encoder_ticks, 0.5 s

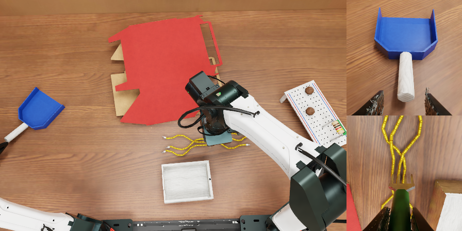R joints 34 99 73 -65 0 116, 254 -79 107, -1 -1 -100, -99 -13 1, 17. L joints 69 136 97 -74 55 117, 263 547 62, 68 -51 -53, -59 -81 1, 39. Camera 29 36 910, 33 -1 -94, -3 -100 0
2437,3179,2879,1314,2047,3369,17,2828,3596,3153,1210,2671,3376,39

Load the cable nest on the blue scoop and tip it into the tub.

2437,3203,2881,1328,2044,3369,0,2828,3596,3153,1210,2671,3376,40
